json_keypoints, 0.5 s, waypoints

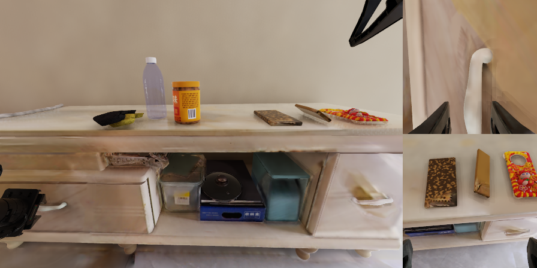R 297 -269 168, 81 -6 -59, -7 -100 0, 97. L 371 483 -231, 69 31 -65, 69 0 73, 35. Camera 54 -6 105, 95 3 -32, 3 -100 -2
{"right": {"points": [199.7, -262.1, 238.2, 300.9, -211.2, 167.7, 292.4, -327.5, 168.0]}, "left": {"points": [288.5, 445.4, -152.5, 390.1, 483.1, -210.9, 352.5, 482.9, -250.7]}}

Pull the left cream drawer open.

{"right": {"points": [199.9, -262.1, 238.1, 301.1, -210.8, 167.6, 292.5, -328.0, 167.9]}, "left": {"points": [289.1, 445.2, -153.8, 388.5, 483.5, -214.5, 353.9, 483.1, -250.7]}}
